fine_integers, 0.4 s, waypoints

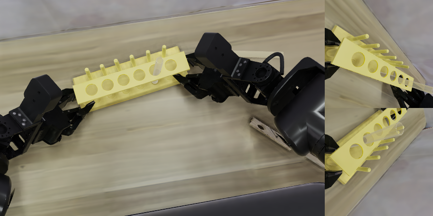R 427 -61 42, 44 62 -66, 82 -58 0, 29. L 391 150 41, 41 -63 -66, -84 -55 1, 27. Camera 161 23 941, 21 -3 -98, -15 -99 0
42654,-6066,4152,-22715,-11730,-10327,2882,39112,14988,4084,22406,-12098,10144,2659

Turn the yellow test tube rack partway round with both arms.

42799,-5597,3737,-22715,-11746,-10328,876,39405,14667,3673,22479,-12067,10247,932
